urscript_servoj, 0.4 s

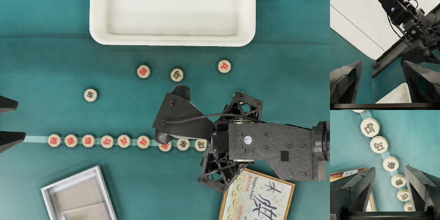R joints 3 13 21 2 57 24, -16 -97 62, 0 -1 -100, 92 -38 0, 32. L joints 2 -59 69 10 -11 36, 0 188 317, 0 -100 2, -70 -1 -71, 45. Camera -10 2 863, 5 1 -100, 2 -100 -1
servoj([0.0479, 0.2272, 0.3727, 0.0291, 0.9877, 0.4124]) # right
rq_move(120) # right
servoj([0.0265, -1.0319, 1.2048, 0.1720, -0.1910, 0.6278]) # left
rq_move(67) # left

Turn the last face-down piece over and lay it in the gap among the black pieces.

servoj([-0.1637, -0.1425, 0.6517, 0.0222, 1.0739, 0.4125]) # right
rq_move(121) # right
rq_move(66) # left
